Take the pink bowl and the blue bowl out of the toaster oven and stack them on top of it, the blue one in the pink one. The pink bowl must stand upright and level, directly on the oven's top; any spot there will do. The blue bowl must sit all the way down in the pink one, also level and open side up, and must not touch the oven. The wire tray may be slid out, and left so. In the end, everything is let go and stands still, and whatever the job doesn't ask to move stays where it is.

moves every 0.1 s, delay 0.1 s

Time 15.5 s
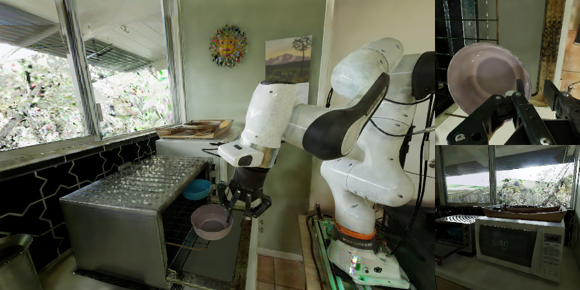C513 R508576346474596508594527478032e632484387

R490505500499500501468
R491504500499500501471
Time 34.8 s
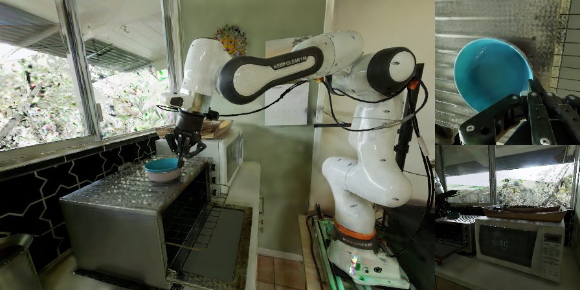C513 R468545374470595507592531477003e608482384

R501500500501500499530
R501498500501500499526
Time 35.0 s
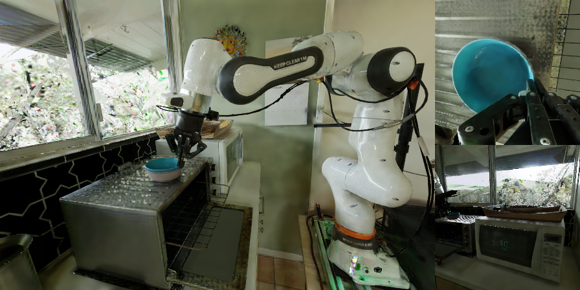C513 R469546373471595507593530478015e608482384

R498494501500500501517
R499485501500500501508
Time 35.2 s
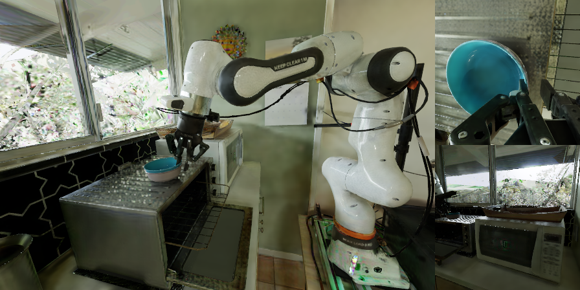C513 R470547373472596508593529478032e608482384

R501478500
R505464499500500501508
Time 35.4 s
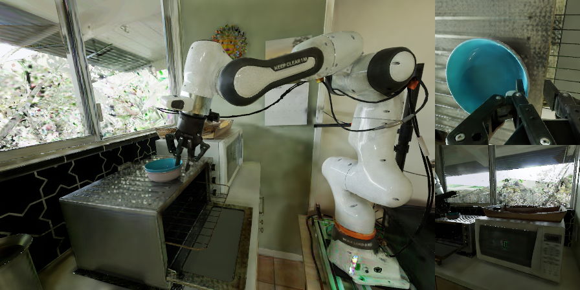C513 R470547373472596508593529478032e608482384

R509451497500500502508
R512443496500500502506
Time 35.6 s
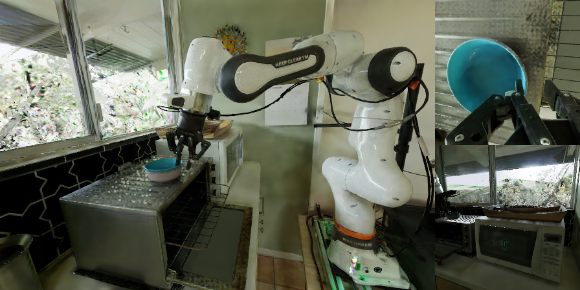C513 R471543373473596508593528478040e609482384

R514441496
R511450496
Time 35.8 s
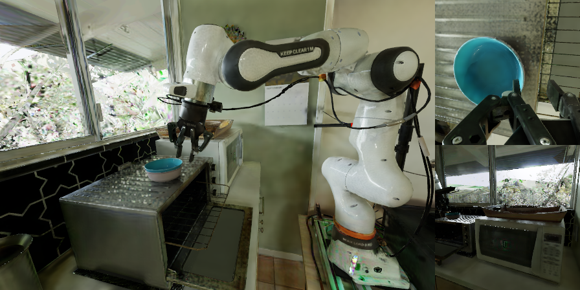C513 R473537373472596508593529478040e611482385

R508460496
R502474497
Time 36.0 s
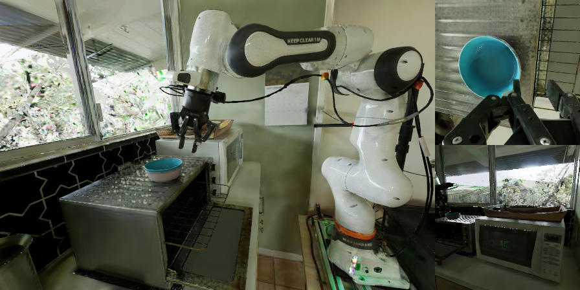C513 R476530372472596507593529478040e613482385

R498483498
R496488499
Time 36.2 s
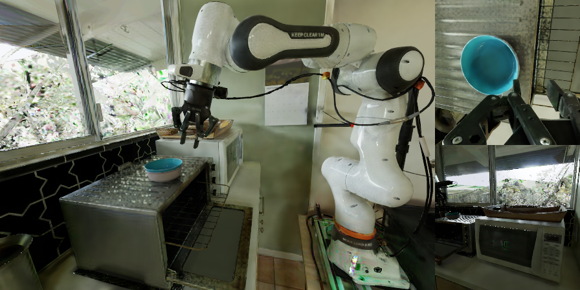C513 R477528372472596507593529478040e614482385

R496489499
R496489499
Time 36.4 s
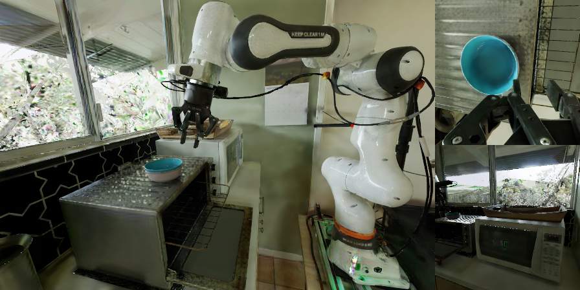C513 R477528372472596507593529478040e614482385

R496490499
R496493500
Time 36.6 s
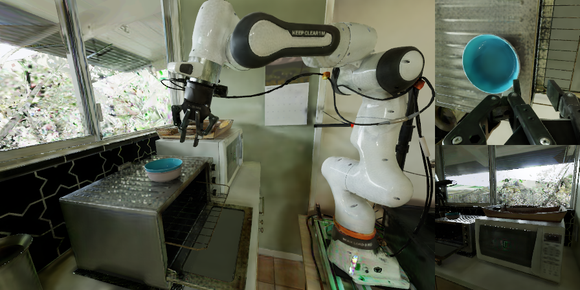C513 R476526372471595507593530478040e614482385

R497497501
R497500502
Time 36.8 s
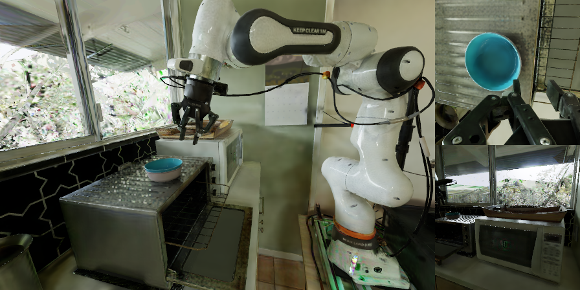C513 R476525371471595507593530478040e613482385

R498501501
hold
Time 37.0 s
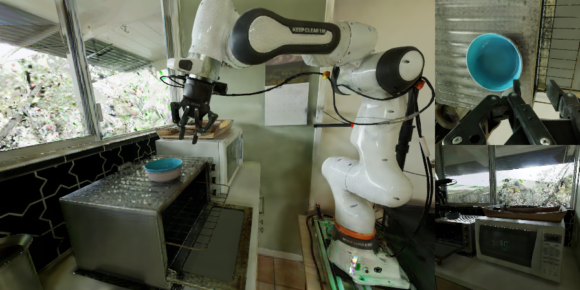C513 R476525372471595508593530478040e613482385

hold
hold
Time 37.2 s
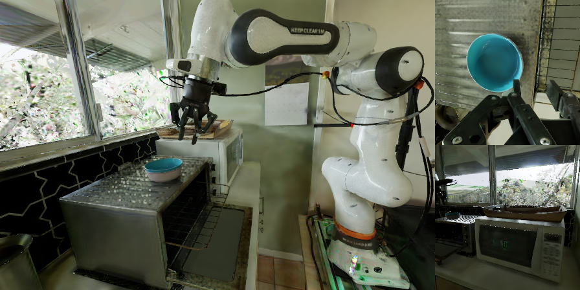C513 R475525372471595508593530478040e613482385

hold
hold
